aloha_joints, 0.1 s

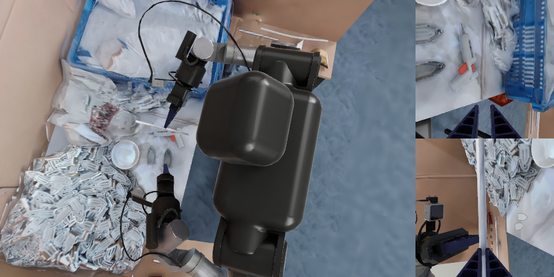R joints 3 -28 -2 -113 -97 71 -80, 298 -76 222, 32 90 -30, 0 -32 -95, 6. L joints 8 36 -10 -132 66 62 56, 272 65 182, 34 -73 -59, 2 -63 78, 14. Camera 108 105 1252, 4 -16 -99, -98 -22 0
[0.133, 0.634, -0.174, -2.299, 1.151, 1.079, 0.981, 0.13, 0.050, -0.487, -0.037, -1.965, -1.684, 1.238, -1.390, 0.06]

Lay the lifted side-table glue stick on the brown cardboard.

[0.000, 0.525, -0.227, -2.152, 1.285, 1.027, 1.051, 0.13, 0.050, -0.487, -0.037, -1.965, -1.684, 1.238, -1.390, 0.00]
